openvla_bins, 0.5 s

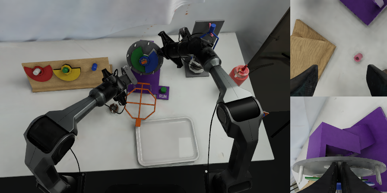R 67 -194 843, -53 -13 84, 53 72 45, 5. L -135 -39 866, -16 -1 99, 51 86 9, 59. Camera 871, -1 -42 -91

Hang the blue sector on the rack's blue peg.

128 128 128 128 128 128 0 167 89 113 191 144 133 153
